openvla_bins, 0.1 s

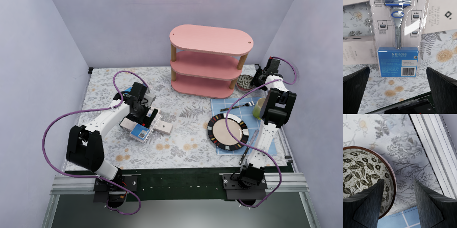R 517 -176 1163, 17 -16 97, 90 43 -9, 47. L -152 43 968, 17 25 95, 88 40 -26, 90. Camera 957, -2 -51 -86

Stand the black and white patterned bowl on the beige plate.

128 128 128 128 128 128 127 128 128 128 128 128 128 255
